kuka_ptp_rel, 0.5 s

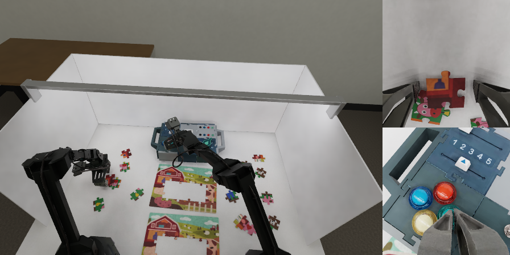R joints 33 49 -27 -2 31 1, 552 81 101, 50 34 -79, 56 -83 -1, 0. L joints 16 27 25 0 37 -86, 364 401 13, 1 0 -100, 98 20 1, 70. Camera -102 -35 935, 68 3 -74, 7 -100 2

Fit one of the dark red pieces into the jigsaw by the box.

R: PTP_REL {A1 0.03, A2 0.00, A3 0.23, A4 -0.05, A5 -0.23, A6 0.07}
L: PTP_REL {A1 -0.23, A2 0.17, A3 -0.81, A4 0.59, A5 1.71, A6 -0.36}
L: GRIP(39.1)
